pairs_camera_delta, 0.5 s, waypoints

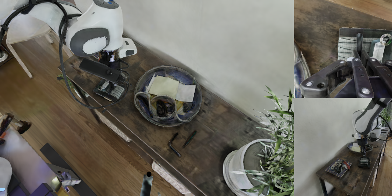R -141 -51 780, -9 60 80, -91 -37 17, 9. Camera 728, 1 -45 -89

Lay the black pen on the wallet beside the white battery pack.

position x=-3 y=+5 z=+11 rotation rx=-0.3 ry=+1.2 rz=+1.1 grip=-9
